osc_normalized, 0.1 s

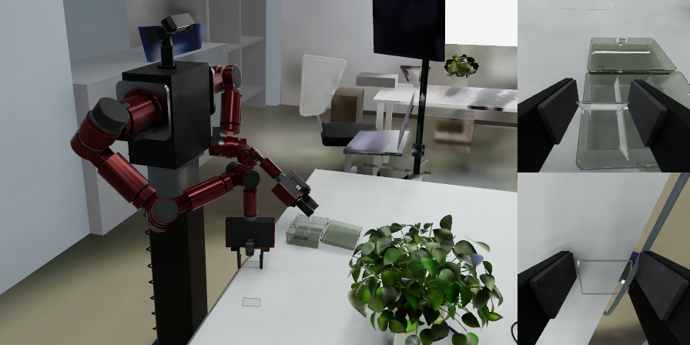R 403 -268 14, 1 -5 -100, -94 -33 0, 57. L 513 47 84, 76 -3 -64, -2 -100 2, 48. Camera 946 -1676 866, -32 88 -34, 94 34 0

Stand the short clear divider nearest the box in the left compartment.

[0.000, 0.000, 0.000, 0.000, 0.000, 0.000, -0.48, -0.001, 0.001, -0.008, 0.000, 0.000, 0.000, -0.19]
